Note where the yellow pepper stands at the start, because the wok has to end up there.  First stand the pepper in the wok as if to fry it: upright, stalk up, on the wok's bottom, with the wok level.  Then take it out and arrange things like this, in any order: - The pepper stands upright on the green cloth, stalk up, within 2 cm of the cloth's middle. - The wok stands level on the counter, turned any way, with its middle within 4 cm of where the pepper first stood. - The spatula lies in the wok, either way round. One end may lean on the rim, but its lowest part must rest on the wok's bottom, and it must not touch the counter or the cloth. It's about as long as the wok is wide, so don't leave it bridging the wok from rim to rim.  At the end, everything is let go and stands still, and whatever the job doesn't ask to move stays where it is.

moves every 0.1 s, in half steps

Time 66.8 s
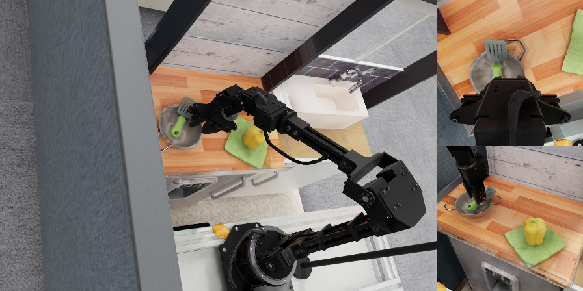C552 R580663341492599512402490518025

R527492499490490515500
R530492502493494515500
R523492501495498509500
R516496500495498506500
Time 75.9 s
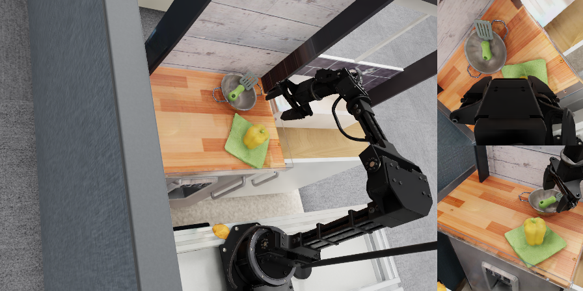C552 R623651358480597511415478548055

R510478485
R505494497
R503498497
R505498497
R505498497
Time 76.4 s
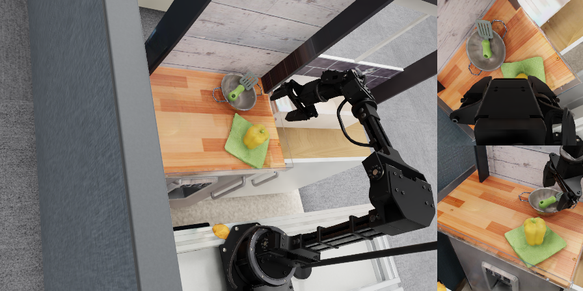C552 R624649357481597512415478548055

R504496498
hold
hold
hold
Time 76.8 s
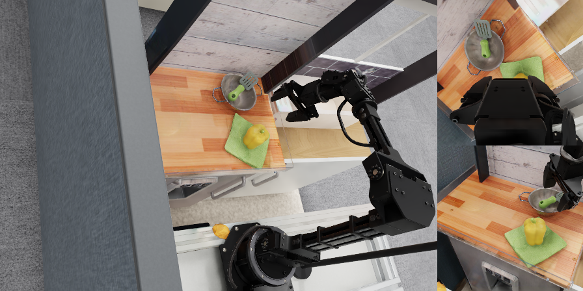C552 R624650357481598511415478548055

hold
hold
hold
hold
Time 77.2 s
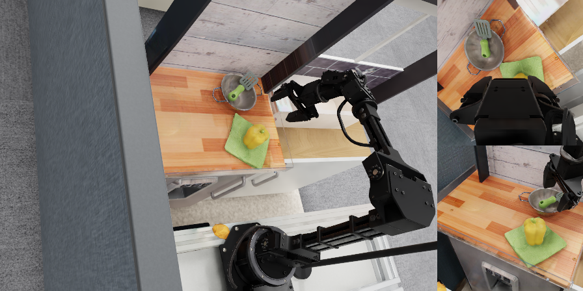C552 R624650357481598511415478548055

hold
hold
hold
hold
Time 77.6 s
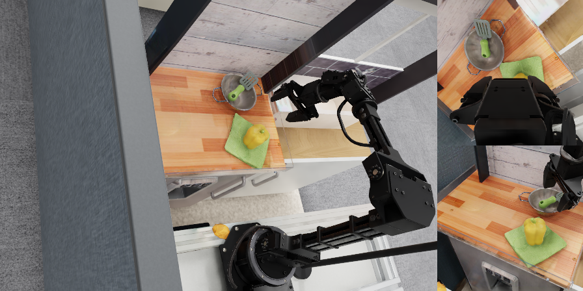C552 R624650357481598511415478548055

done
